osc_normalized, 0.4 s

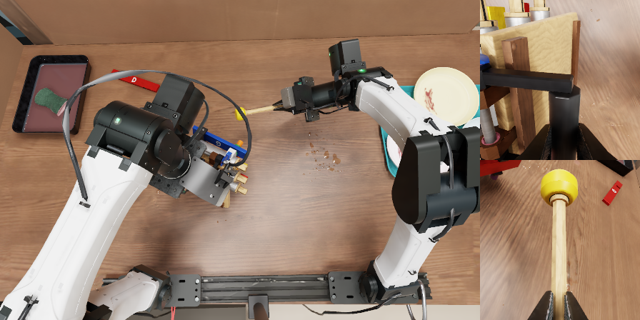R 424 -47 147, 9 85 -52, 89 16 42, 9. L 227 149 245, 9 -6 -99, -87 48 -11, 17. Camera 63 38 795, 33 2 -95, -2 -100 -3

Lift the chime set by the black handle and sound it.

[-0.041, 0.077, 0.030, 0.011, -0.050, 0.091, 1.00, 0.000, 0.000, 0.000, 0.000, 0.000, 0.000, 1.00]
